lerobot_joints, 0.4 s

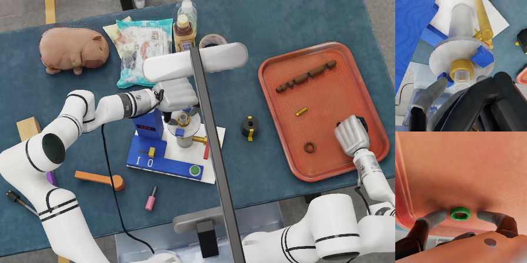R joints -7 -89 29 -62 -111 49 -48, 292 -515 17, 18 -46 -87, 93 36 1, 47, tips 1 91 130, -12 131 153, -14 79 83, -30 81 74, -49 81 77. L joints -88 -71 5 -71 121 42 -47, 391 -14 207, -40 -12 -91, 29 -96 0, 37, tips 5 90 125, 27 124 146, 27 71 84, 38 79 72, 51 86 60. Camera -53 46 1417, 31 -7 -95, -22 -98 0
{"right_j1.pos": -7.5, "right_j2.pos": -88.9, "right_j3.pos": 29.1, "right_j4.pos": -62.2, "right_j5.pos": -110.9, "right_j6.pos": 49.2, "right_j7.pos": -48.0, "right_grip.pos": 45, "right_thumb_x.pos": 0.7, "right_thumb_y.pos": 90.6, "right_thumb_z.pos": 130.5, "right_index_x.pos": -12.4, "right_index_y.pos": 131.2, "right_index_z.pos": 152.6, "right_middle_x.pos": -14.4, "right_middle_y.pos": 78.7, "right_middle_z.pos": 82.9, "right_ring_x.pos": -30.3, "right_ring_y.pos": 81.0, "right_ring_z.pos": 74.0, "right_little_x.pos": -49.2, "right_little_y.pos": 80.7, "right_little_z.pos": 76.8, "left_j1.pos": -88.4, "left_j2.pos": -70.9, "left_j3.pos": 5.2, "left_j4.pos": -71.4, "left_j5.pos": 121.1, "left_j6.pos": 41.9, "left_j7.pos": -46.8, "left_grip.pos": 37, "left_thumb_x.pos": 5.2, "left_thumb_y.pos": 90.0, "left_thumb_z.pos": 125.4, "left_index_x.pos": 26.6, "left_index_y.pos": 124.0, "left_index_z.pos": 146.1, "left_middle_x.pos": 27.3, "left_middle_y.pos": 71.1, "left_middle_z.pos": 84.1, "left_ring_x.pos": 37.9, "left_ring_y.pos": 79.3, "left_ring_z.pos": 71.8, "left_little_x.pos": 51.2, "left_little_y.pos": 85.8, "left_little_z.pos": 59.5}

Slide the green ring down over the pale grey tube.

{"right_j1.pos": -7.8, "right_j2.pos": -89.1, "right_j3.pos": 29.5, "right_j4.pos": -62.6, "right_j5.pos": -110.5, "right_j6.pos": 48.9, "right_j7.pos": -49.2, "right_grip.pos": 41, "right_thumb_x.pos": 0.8, "right_thumb_y.pos": 91.1, "right_thumb_z.pos": 129.9, "right_index_x.pos": -12.4, "right_index_y.pos": 130.6, "right_index_z.pos": 152.5, "right_middle_x.pos": -14.4, "right_middle_y.pos": 78.6, "right_middle_z.pos": 82.9, "right_ring_x.pos": -30.3, "right_ring_y.pos": 81.0, "right_ring_z.pos": 74.0, "right_little_x.pos": -49.2, "right_little_y.pos": 80.7, "right_little_z.pos": 76.8, "left_j1.pos": -88.4, "left_j2.pos": -70.9, "left_j3.pos": 5.2, "left_j4.pos": -71.4, "left_j5.pos": 121.1, "left_j6.pos": 41.9, "left_j7.pos": -46.8, "left_grip.pos": 43, "left_thumb_x.pos": 5.2, "left_thumb_y.pos": 90.1, "left_thumb_z.pos": 125.2, "left_index_x.pos": 26.6, "left_index_y.pos": 123.5, "left_index_z.pos": 146.0, "left_middle_x.pos": 27.3, "left_middle_y.pos": 71.1, "left_middle_z.pos": 84.1, "left_ring_x.pos": 37.9, "left_ring_y.pos": 79.3, "left_ring_z.pos": 71.8, "left_little_x.pos": 51.2, "left_little_y.pos": 85.8, "left_little_z.pos": 59.6}
